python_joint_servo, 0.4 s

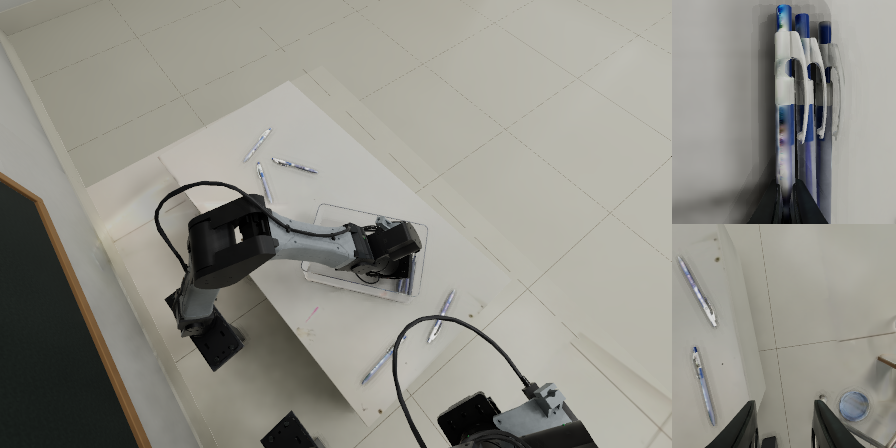R joints -23 73 88 -77 -5 -11, 259 -285 277, 45 -11 -89, -20 -98 2, 28. L joints -26 116 71 -12 1 -65, 429 -26 18, 47 -25 -85, 49 -72 49, 7. Camera 134 -118 809, 29 33 -90, 75 -67 0
right.servo_j([-0.407, 1.275, 1.528, -1.351, -0.082, -0.185])
right.gripper.move(0.028)
left.servo_j([-0.462, 2.033, 1.231, -0.205, 0.017, -1.130])
left.gripper.move(0.007)

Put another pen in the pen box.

left.servo_j([-0.463, 2.038, 1.237, -0.215, 0.014, -1.130])
left.gripper.move(0.022)
